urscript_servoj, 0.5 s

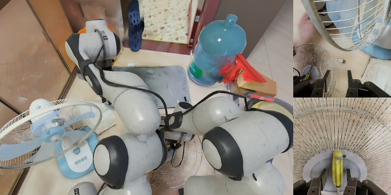R joints -21 6 32 -161 26 150 42, 288 -134 24, -27 21 -94, -82 -57 10, 40. L joints 106 -42 -92 -92 -29 67 -123, 462 149 352, -49 8 -87, 57 79 -25, 35. Camera 19 33 1080, 51 -8 -86, -16 -99 0
servoj([-0.3730, 0.0986, 0.5541, -2.8151, 0.4570, 2.6188, 0.7417]) # right
rq_move(138) # right
servoj([1.8439, -0.7284, -1.6101, -1.6122, -0.5140, 1.1685, -2.1437]) # left
rq_move(153) # left

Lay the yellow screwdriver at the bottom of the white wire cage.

servoj([-0.3857, -0.1326, 0.5367, -2.8098, 0.4902, 2.3853, 0.7159]) # right
rq_move(155) # left
